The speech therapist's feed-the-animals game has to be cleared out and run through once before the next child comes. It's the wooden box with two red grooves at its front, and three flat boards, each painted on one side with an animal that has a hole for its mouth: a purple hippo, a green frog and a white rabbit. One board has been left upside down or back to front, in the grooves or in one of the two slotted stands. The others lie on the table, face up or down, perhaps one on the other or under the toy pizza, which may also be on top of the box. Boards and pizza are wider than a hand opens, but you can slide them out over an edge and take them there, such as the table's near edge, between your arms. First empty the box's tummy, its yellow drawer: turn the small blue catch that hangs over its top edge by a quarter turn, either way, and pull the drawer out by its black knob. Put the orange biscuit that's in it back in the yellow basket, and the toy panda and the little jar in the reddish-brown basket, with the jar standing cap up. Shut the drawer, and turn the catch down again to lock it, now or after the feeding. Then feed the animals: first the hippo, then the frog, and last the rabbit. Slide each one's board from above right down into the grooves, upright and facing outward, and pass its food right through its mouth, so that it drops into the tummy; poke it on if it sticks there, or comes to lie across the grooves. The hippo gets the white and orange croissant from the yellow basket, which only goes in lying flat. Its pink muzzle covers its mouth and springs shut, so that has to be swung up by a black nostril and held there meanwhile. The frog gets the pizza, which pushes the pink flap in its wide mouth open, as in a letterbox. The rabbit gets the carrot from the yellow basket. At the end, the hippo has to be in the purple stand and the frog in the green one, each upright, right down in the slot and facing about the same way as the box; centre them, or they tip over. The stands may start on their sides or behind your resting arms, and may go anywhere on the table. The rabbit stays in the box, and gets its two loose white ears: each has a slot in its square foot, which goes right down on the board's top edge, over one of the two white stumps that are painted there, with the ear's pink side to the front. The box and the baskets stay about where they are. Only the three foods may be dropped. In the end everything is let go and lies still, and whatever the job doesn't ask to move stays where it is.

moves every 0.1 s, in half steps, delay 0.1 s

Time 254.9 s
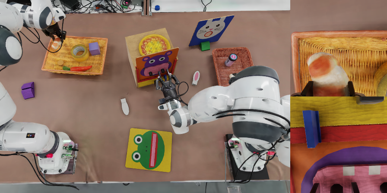C569 R524716371473485595404500473044e576613286 L356730434481598502597519489046e374608330

R500496496 L500508492
R500498496 L500508500
R502500496 L500506506
R504500498 L500502510
R504500498 L500502510
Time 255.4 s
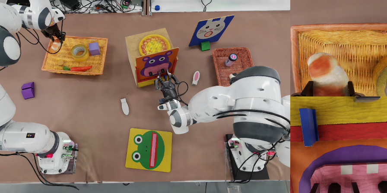C569 R523715371473485595404500472044e576613286 L356730432481598500598519489046e374607329

R504500498 L502502510
R504500498 L502502510
R504500498 L502502508
R504500498 L500502506
R504500498 L498504504
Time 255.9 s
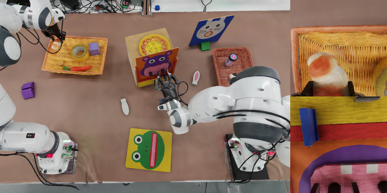C569 R523715371472485595404501472044e576613286 L356730433481598502598519489046e374607329

L498504504
L498504504
L500504504
L500504504
L500504504
L500502504
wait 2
L500498504
hold
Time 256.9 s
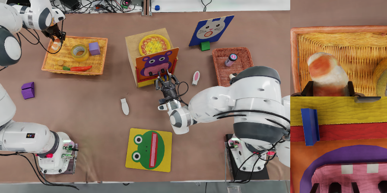C569 R523715371472485595404501472044e576613286 L356731433481598502598519489046e374607329

hold
hold
hold
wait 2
R502500500500502500460
R502500500500502500460
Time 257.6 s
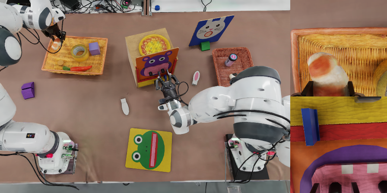C569 R523715371472485595404501472044e576613286 L356731434481598502598519489046e374607329

R502500500500502500460
R502500500500502500471 L500500498500500500460
R502500500500502500481 L500500498500500500468
R502500500500502500481 L500500498500500500481
R502500500500502500481 L500500498500500500495
